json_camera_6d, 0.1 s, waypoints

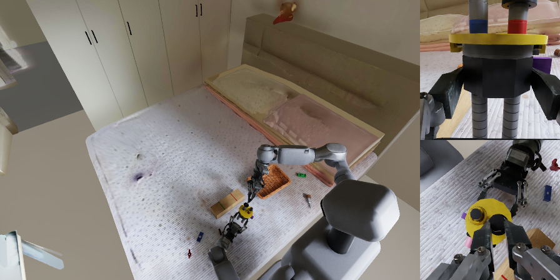R 236 352 1300, -24 93 27, -97 -22 -10, 16. L 213 469 1385, 59 -60 54, 80 53 -29, 64. Camera 1495, 0 -69 -73
{"right": {"position": [0.236, 0.352, 1.300], "rotation": [0.030, 0.287, -0.957, -0.971, -0.219, -0.096], "gripper": 0.016}, "left": {"position": [0.213, 0.469, 1.385], "rotation": [0.105, -0.601, -0.792, 0.798, 0.526, -0.294], "gripper": 0.064}}

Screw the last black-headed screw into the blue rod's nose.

{"right": {"position": [0.235, 0.351, 1.300], "rotation": [0.034, 0.292, -0.956, -0.970, -0.219, -0.101], "gripper": 0.000}, "left": {"position": [0.213, 0.470, 1.385], "rotation": [0.107, -0.601, -0.792, 0.798, 0.527, -0.293], "gripper": 0.045}}
